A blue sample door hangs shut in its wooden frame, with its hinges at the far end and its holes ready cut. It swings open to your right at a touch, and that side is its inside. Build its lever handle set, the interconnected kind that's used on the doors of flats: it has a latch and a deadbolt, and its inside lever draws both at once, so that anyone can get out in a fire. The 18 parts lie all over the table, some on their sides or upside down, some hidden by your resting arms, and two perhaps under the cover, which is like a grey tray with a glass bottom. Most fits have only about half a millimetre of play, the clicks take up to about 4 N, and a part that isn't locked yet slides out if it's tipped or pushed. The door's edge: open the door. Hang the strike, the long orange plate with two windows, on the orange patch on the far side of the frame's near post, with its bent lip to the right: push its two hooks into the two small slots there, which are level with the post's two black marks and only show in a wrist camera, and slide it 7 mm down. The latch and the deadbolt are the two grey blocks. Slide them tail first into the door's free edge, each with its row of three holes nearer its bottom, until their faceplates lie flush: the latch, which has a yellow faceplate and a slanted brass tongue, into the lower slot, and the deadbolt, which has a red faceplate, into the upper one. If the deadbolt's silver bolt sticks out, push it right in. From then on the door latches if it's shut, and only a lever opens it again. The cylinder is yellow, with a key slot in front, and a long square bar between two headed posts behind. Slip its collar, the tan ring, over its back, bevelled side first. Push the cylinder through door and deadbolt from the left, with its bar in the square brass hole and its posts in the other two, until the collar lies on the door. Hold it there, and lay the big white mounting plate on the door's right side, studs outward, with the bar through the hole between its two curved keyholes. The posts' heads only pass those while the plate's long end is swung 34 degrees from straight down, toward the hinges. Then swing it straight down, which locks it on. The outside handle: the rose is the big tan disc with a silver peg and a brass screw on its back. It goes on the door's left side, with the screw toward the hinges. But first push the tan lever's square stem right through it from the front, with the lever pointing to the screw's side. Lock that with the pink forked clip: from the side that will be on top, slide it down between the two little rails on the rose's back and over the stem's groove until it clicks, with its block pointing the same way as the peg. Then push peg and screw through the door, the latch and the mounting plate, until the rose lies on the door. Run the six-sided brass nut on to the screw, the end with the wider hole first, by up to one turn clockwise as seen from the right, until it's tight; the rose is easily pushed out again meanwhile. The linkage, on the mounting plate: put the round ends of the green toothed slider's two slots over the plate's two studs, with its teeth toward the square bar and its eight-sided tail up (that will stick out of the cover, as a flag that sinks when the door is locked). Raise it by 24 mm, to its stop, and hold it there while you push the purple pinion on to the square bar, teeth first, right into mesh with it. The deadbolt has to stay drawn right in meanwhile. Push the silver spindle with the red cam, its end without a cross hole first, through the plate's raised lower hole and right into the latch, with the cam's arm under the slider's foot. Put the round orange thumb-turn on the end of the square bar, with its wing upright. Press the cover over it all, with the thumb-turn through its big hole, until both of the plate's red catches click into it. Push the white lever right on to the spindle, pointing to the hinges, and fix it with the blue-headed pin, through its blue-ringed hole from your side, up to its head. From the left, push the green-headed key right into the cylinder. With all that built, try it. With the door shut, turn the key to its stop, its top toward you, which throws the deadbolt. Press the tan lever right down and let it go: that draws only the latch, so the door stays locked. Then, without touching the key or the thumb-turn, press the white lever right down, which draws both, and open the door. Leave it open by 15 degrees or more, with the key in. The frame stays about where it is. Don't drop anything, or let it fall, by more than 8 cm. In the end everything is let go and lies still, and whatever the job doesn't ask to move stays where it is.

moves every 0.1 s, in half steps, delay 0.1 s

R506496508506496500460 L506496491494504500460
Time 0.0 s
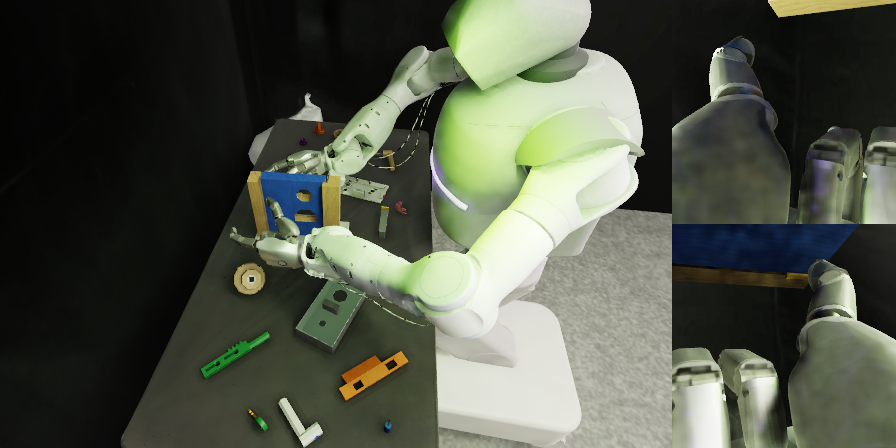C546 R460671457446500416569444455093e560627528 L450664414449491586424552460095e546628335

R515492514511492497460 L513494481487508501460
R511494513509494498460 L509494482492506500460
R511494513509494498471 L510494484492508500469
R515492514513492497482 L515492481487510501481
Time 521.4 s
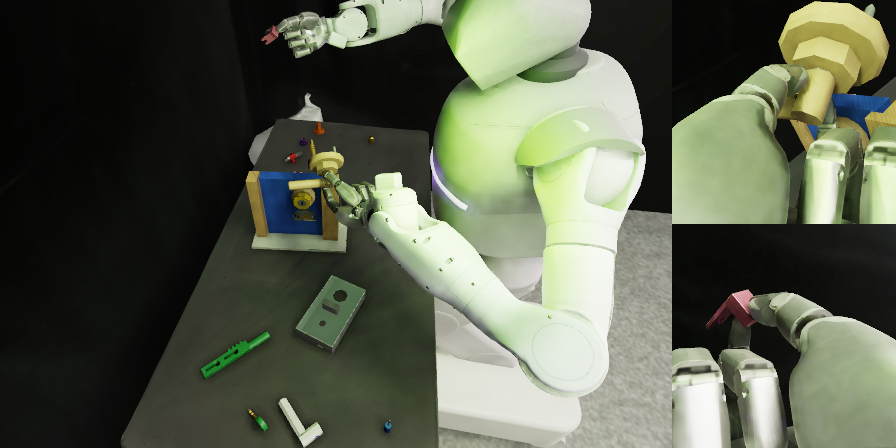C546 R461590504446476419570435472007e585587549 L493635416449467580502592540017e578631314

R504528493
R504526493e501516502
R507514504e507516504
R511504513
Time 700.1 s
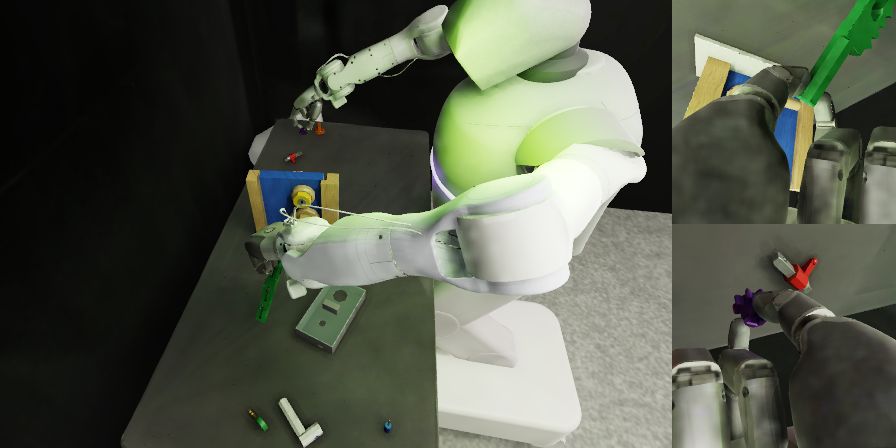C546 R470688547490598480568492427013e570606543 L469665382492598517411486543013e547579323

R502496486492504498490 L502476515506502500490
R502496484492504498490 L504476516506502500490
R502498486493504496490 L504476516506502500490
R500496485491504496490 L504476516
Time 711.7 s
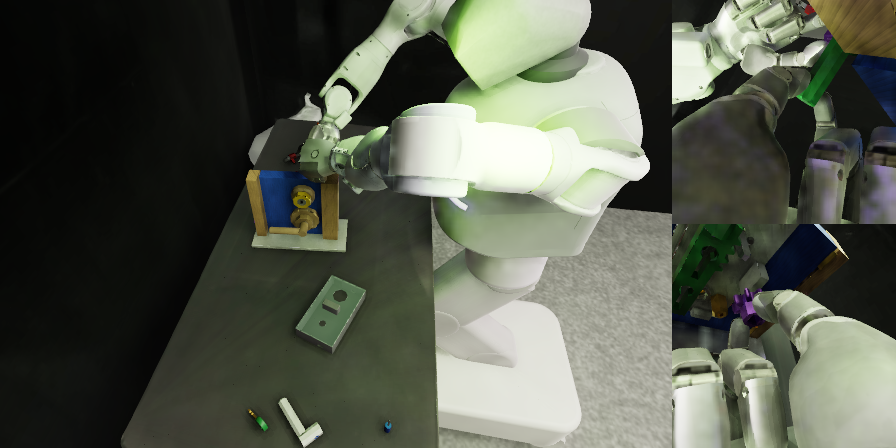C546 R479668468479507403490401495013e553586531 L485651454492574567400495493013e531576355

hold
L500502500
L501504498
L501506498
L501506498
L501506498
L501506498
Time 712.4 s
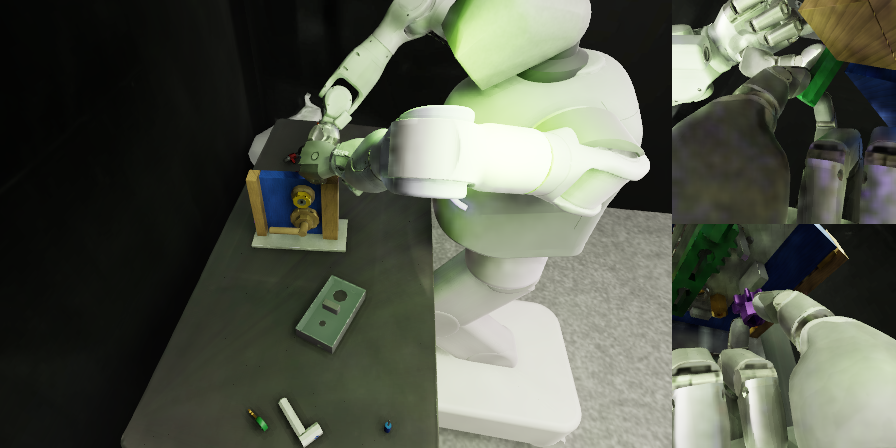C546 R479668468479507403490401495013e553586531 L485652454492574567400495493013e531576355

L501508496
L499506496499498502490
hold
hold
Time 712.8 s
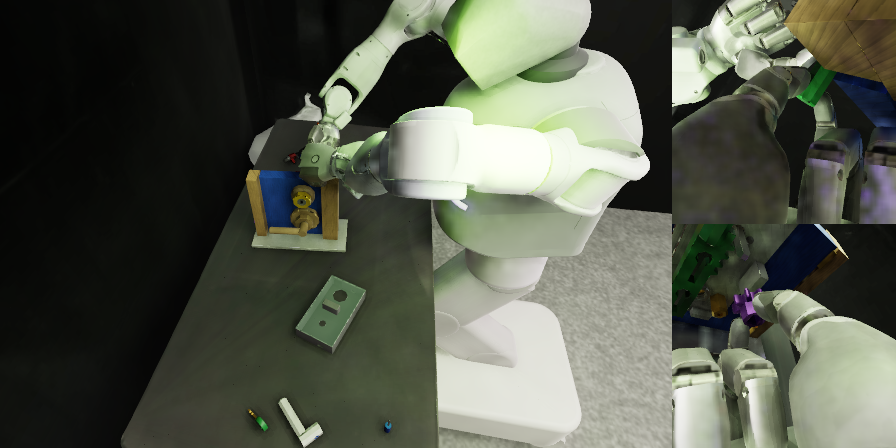C546 R479668468479507403490401495013e553586531 L485653453491574567400495492013e530577355

hold
hold
L502502499
L503502495
L502502494
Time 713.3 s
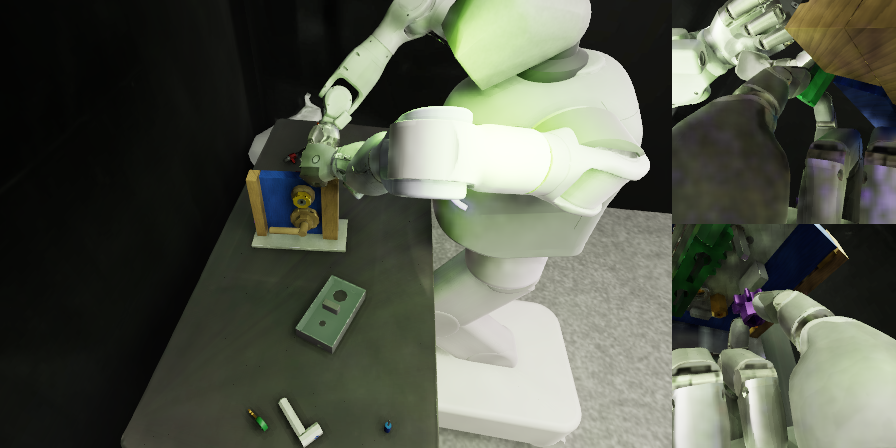C546 R479668468479507403490401495013e553586531 L485653453491574567400494492013e530577356

L498500493
L500500494
L500500494
L500500494
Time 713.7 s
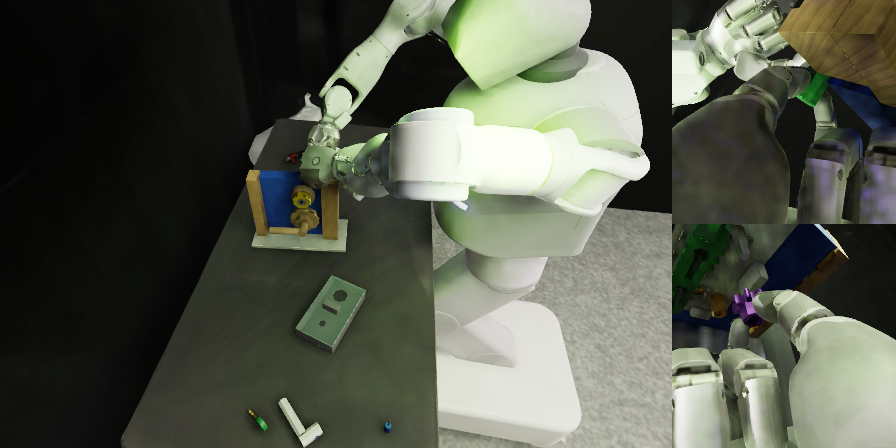C546 R479668468479507403490401495013e553586531 L486653451490574567400494492013e531577354

L500500494
L499500496
hold
hold
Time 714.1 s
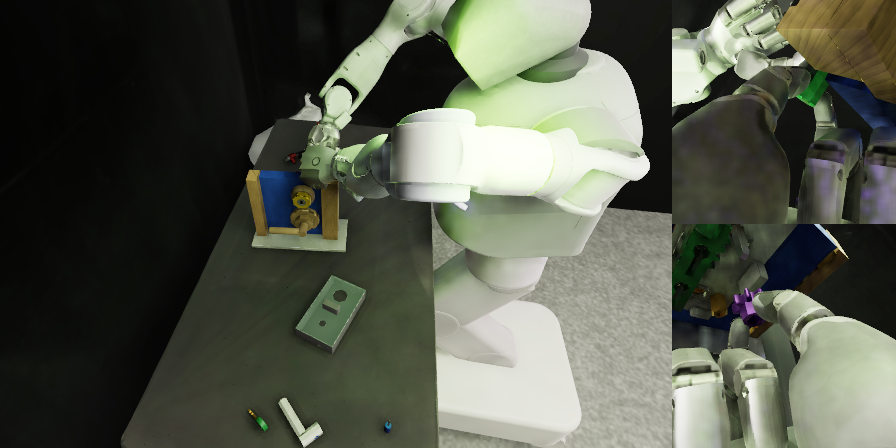C546 R479668468479507403490401495013e553586531 L486653451490573567400494492013e531576354

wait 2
L501500498498500499490
L501500496496502499490
L500500494
L500500494
L500500494
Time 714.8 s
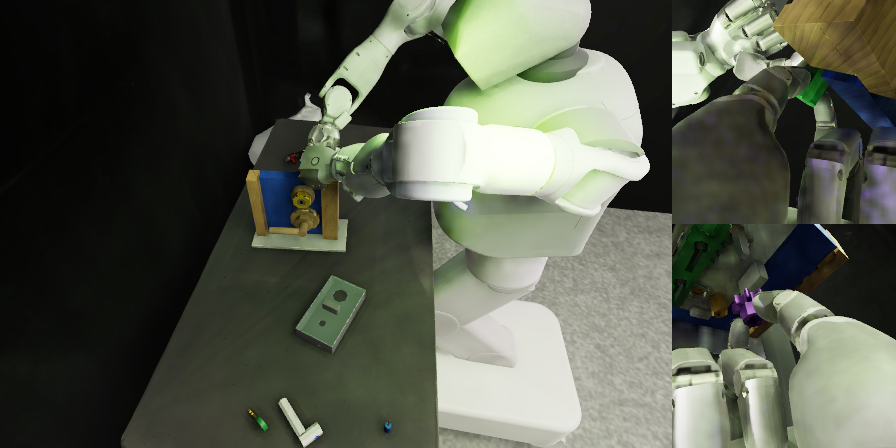C546 R479668468479507403490401495013e553586531 L485653450491575566400494493013e531576353

hold
L501500496
L500500494
L500500494
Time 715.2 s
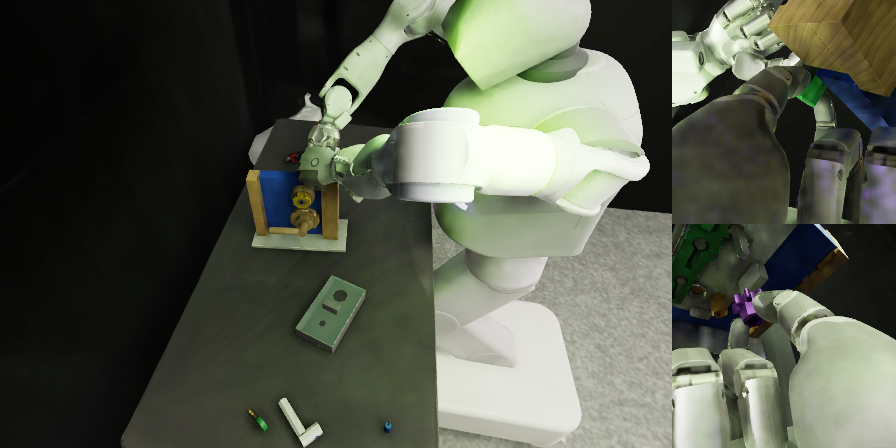C546 R479668468479507403490401495013e553586531 L485653448491575566400495493013e532576352

hold
hold
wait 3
R500496492498502499490
R500494484 L500498500499498502490
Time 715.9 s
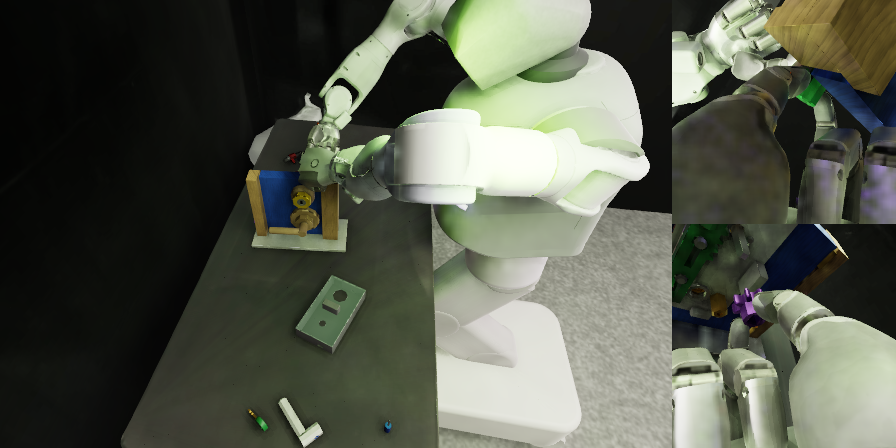C546 R479668468478507403489401495013e553586531 L485653448491575566400495493013e532575352

R500494485498502499490
R502494486 L498496499
R502494486498500499490 L498494499
R500494485496500499490 L498494499
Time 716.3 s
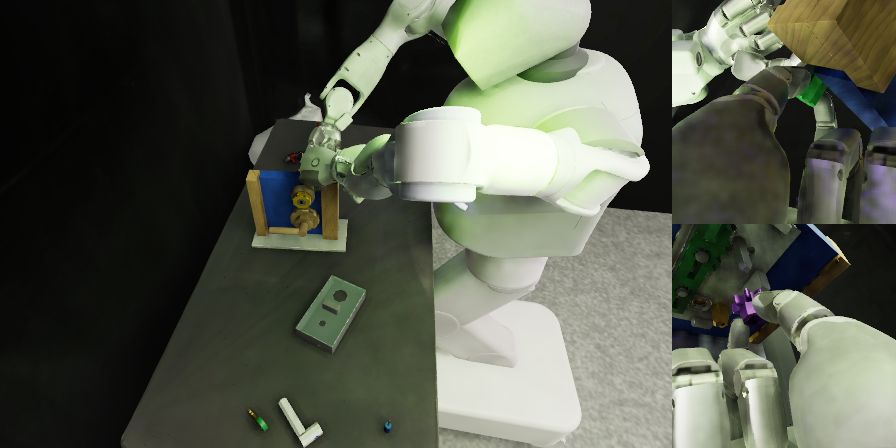C546 R479667465477506403489401497013e553585530 L485652448490575566400494493013e532575352

R501496490 L498496499
R502496492 L498494499
R500496492 L500492500
R499494489498502499490 L498494499
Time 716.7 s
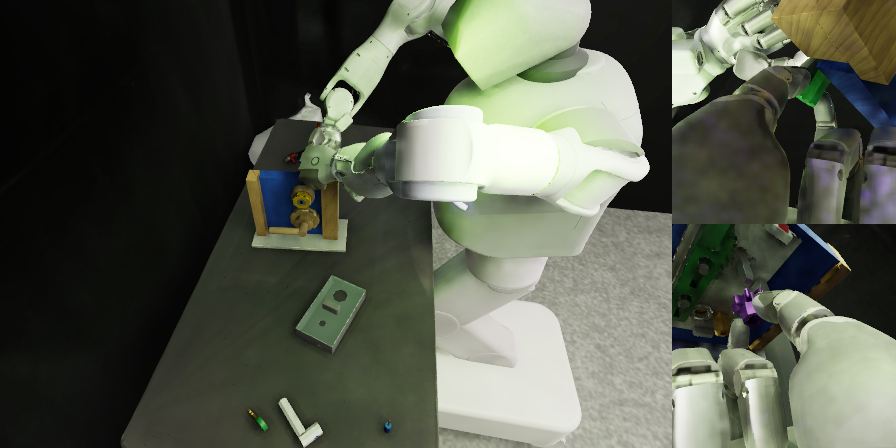C546 R480666463477505403488401498013e552585530 L485652448491575566400494493013e532574352

R501494490 L498494499
R500496492 L498494499
R499498496 L498496499
L498494499
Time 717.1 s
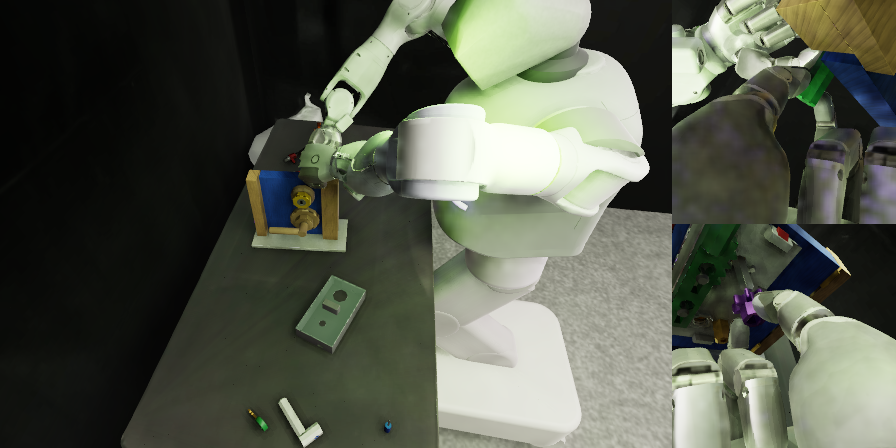C546 R480666461476504403488401499013e552585530 L485650448491575566400494493013e532574351

L498492499
L498492499
L500492500
L500494500
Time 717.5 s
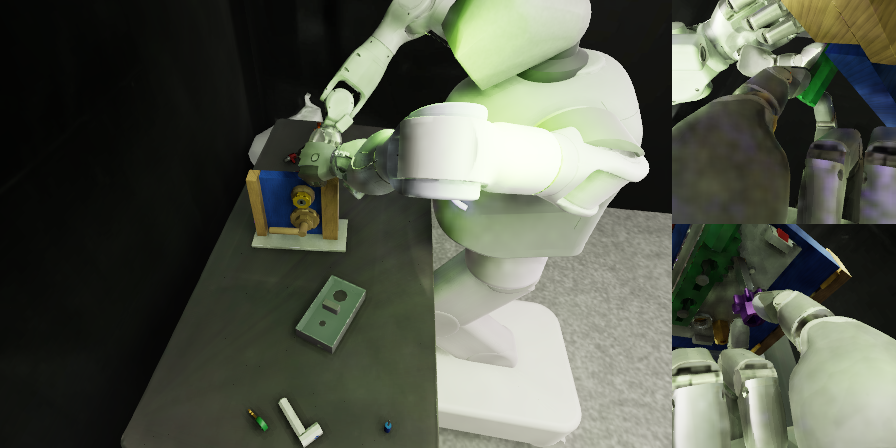C546 R480666461476504403488401499013e552585530 L485649448491575566400494493013e533573351

L498494499
L498492499
L498492499
L498492499
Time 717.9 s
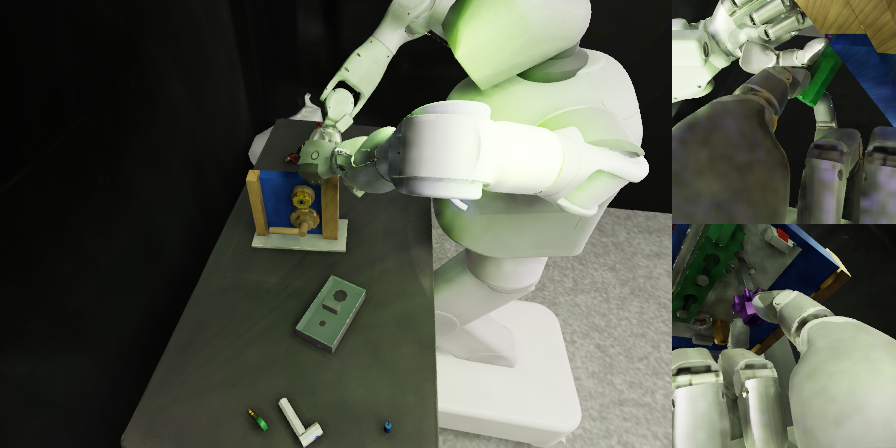C546 R480666461476504403488401499013e552585530 L485648448490575566400494493013e533572351

L500494500
hold
hold
hold
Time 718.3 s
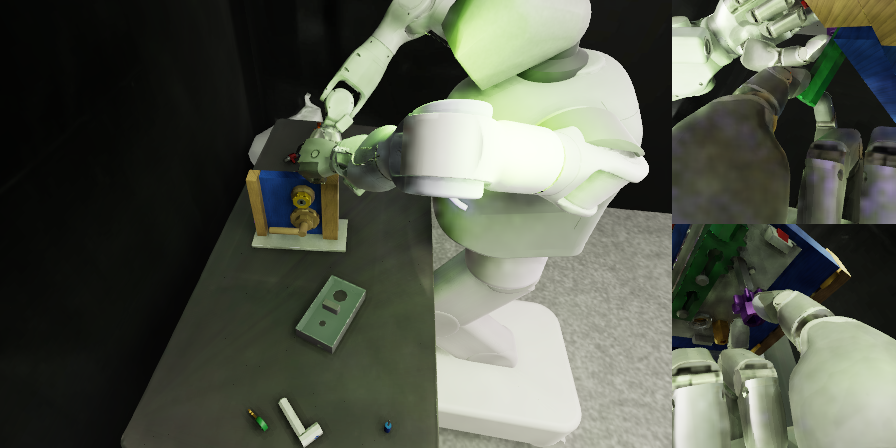C546 R480666461476504403488401499013e552585530 L485647448490575566400494493013e533572351

hold
R501498496 L498498499
R500496494
R499498496
R499500496
R500500494
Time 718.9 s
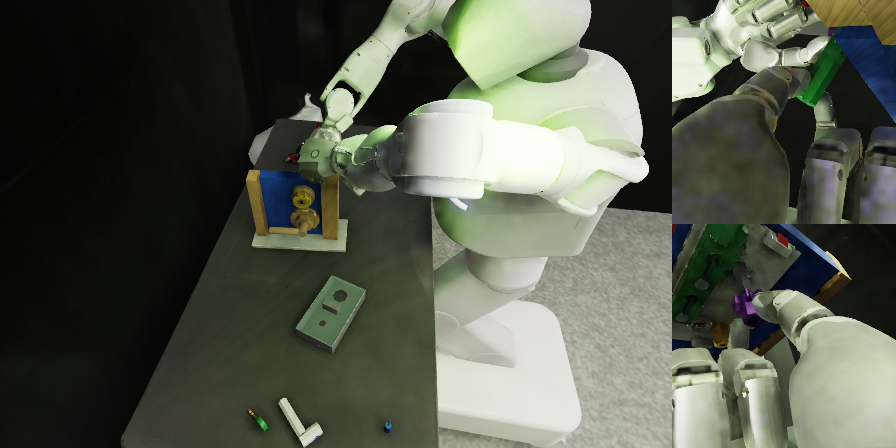C546 R480665460476504403488401499013e552585530 L485647448490575566400494492013e534572351

R500500494
R500502494
R500502494 Le502490507
R502500494 Le502490507
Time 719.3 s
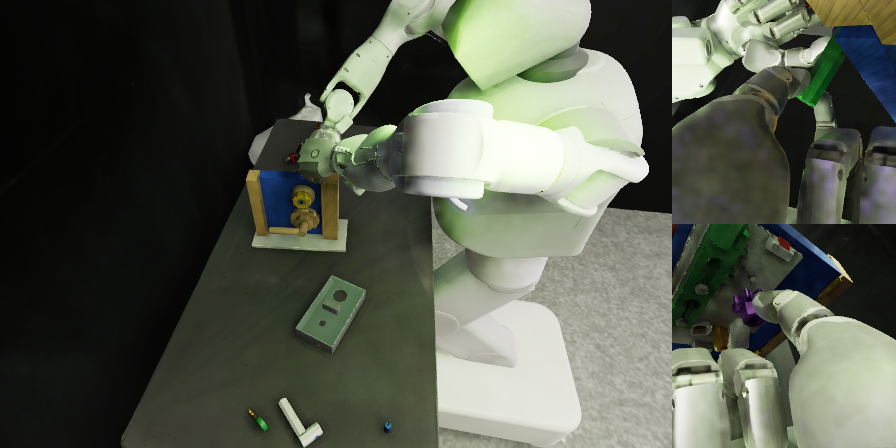C546 R479665458476504403488401499013e551585529 L485647448490575566400494492013e534572350

R502500494
R500500494
R500500492
R500498494
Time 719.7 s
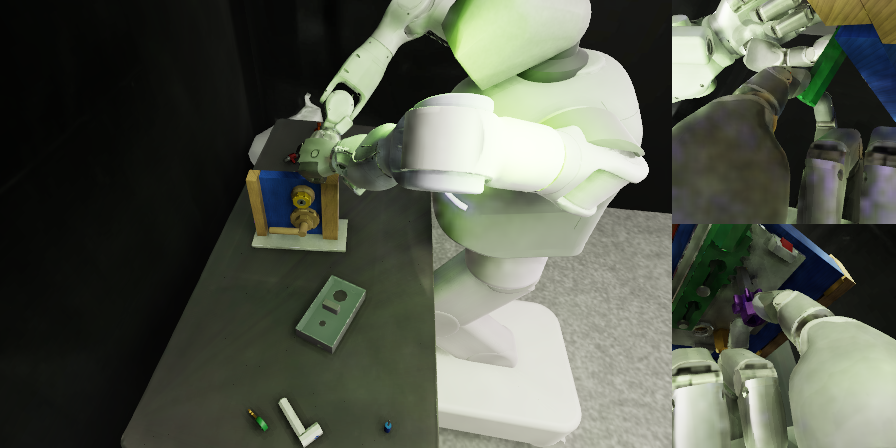C546 R479665457476504403488401499013e551585529 L485647448490575566400494492013e534570351

R501498496
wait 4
R500498494
R501498490
R501500490
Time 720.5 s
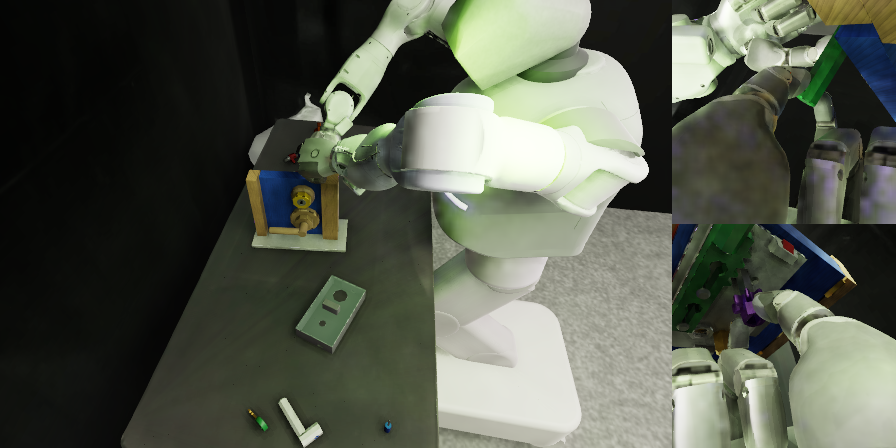C546 R479665457476504403488401499013e551585528 L485647448490575566400494492013e534570351

R500500494
R500498494
R500498492
R500500492
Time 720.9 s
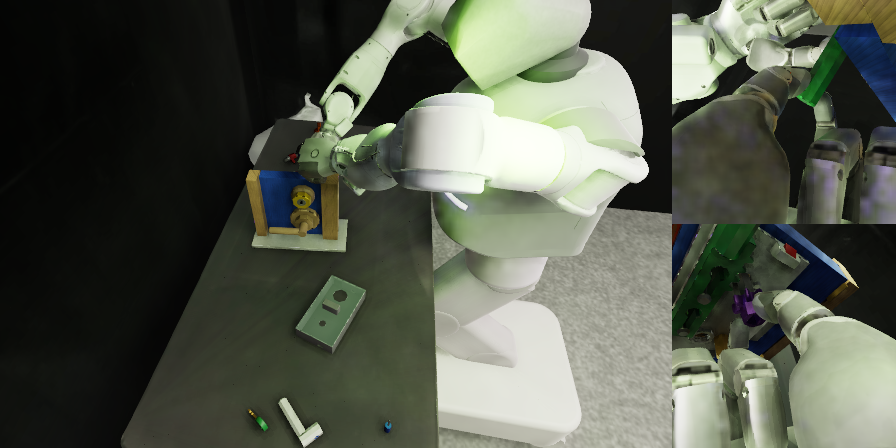C546 R479666455476504403488401499013e550585528 L485647448490575566400494492013e534570351

R500500492
R500498492
R501498490
R501500490
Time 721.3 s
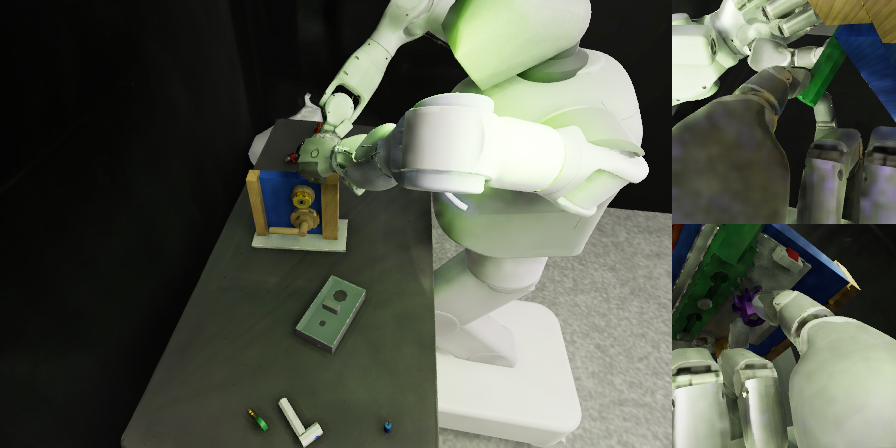C546 R479666454476504403488401499013e550585527 L485647448490575566400494492013e534570351

R501500490
R501498490
R501498490
R500498494
